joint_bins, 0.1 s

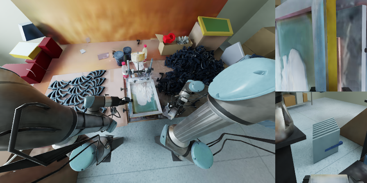R joints 60 -70 124 -85 -86 2, 247 -277 42, -70 49 -52, 57 82 0, 55. L joints 60 -71 155 -219 -125 -54, 341 86 114, 22 -79 -57, -4 58 -81, 36. Camera 106 29 741, 46 -1 -89, -1 -100 0

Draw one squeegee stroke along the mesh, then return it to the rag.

128 129 128 127 128 128 226 128 128 128 128 128 128 104
